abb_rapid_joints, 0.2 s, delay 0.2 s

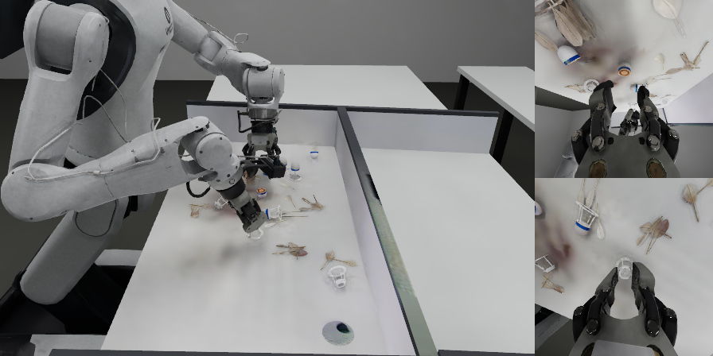R joints -95 -56 85 -124 -57 -8 78, 338 -234 66, 37 24 -90, 51 -86 -2, 23. L joints 37 -67 -22 -94 -135 40 66, 347 -11 71, -2 -36 -93, 98 -19 5, 40. Camera 383 -1096 653, -2 88 -48, 100 2 0
T_ROB_R: MoveAbsJ [-95.0,-56.4,85.2,-123.5,-56.7,-7.8,77.6], vmax, fine, tool0;
T_ROB_R: g_MoveTo 22.9;
T_ROB_L: MoveAbsJ [37.3,-66.6,-21.8,-94.5,-135.2,39.9,65.5], vmax, fine, tool0;
T_ROB_L: g_MoveTo 39.6;

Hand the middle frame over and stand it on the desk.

T_ROB_R: MoveAbsJ [-91.1,-51.6,79.6,-120.4,-55.4,-5.4,77.5], vmax, fine, tool0;
T_ROB_R: g_MoveTo 0.0;
T_ROB_L: MoveAbsJ [35.5,-66.2,-19.5,-94.2,-135.7,38.8,64.2], vmax, fine, tool0;
T_ROB_L: g_MoveTo 39.5;
